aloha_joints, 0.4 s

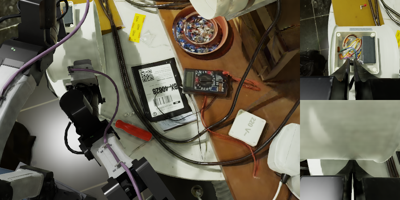R joints 62 120 67 31 27 10, 320 239 81, 79 52 -33, 55 -83 0, 0. L joints 11 79 71 -29 -19 -12, 373 333 242, 68 46 -57, 55 -83 -2, 7. Camera 75 -67 1006, 27 13 -95, 43 -90 0
[0.201, 1.379, 1.247, -0.511, -0.325, -0.217, 0.07, 1.077, 2.091, 1.172, 0.539, 0.466, 0.173, 0.00]

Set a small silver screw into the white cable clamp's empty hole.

[0.208, 1.391, 1.281, -0.529, -0.319, -0.212, 0.23, 1.077, 2.091, 1.172, 0.539, 0.466, 0.173, 0.00]
